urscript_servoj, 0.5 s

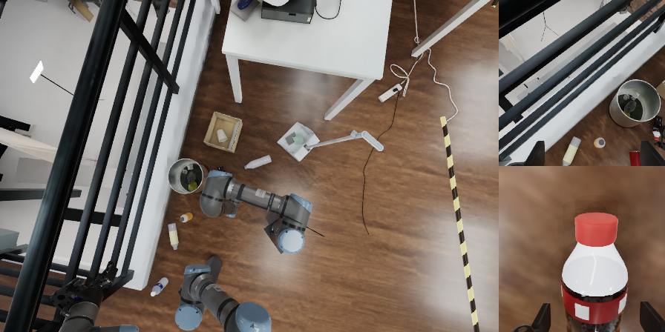R joints -54 -189 -95 27 75 -132, 506 -157 37, 33 -8 -94, 23 97 0, 82. L joints -44 -53 -110 -87 69 42, 374 338 976, 49 0 -87, 0 -100 0, 88. Camera 302 -260 1837, 8 -6 -99, -58 -82 0
servoj([-0.9344, -3.3046, -1.6514, 0.4752, 1.3032, -2.3071]) # right
rq_move(18) # right
servoj([-0.7598, -0.9207, -1.9119, -1.5107, 1.2041, 0.7332]) # left
rq_move(0) # left

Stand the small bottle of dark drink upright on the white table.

servoj([-0.9428, -3.3251, -1.6195, 0.4639, 1.3072, -2.3137]) # right
